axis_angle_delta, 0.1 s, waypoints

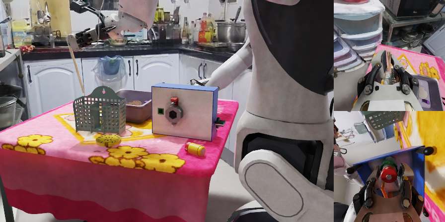R 443 -59 90, 19 98 -9, -25 -4 -97, 49. L 693 163 331, 88 35 -31, 42 -89 19, 9. Camera -159 890 395, 52 -81 -28, -84 -54 0

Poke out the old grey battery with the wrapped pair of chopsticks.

right rotation: -0.97 0.13 -0.21 0.4; gripper: 0.7
left position: 0.3 -0.1 -0.4; rotation: 0.36 -0.39 -0.85 0.5; gripper: 0.0
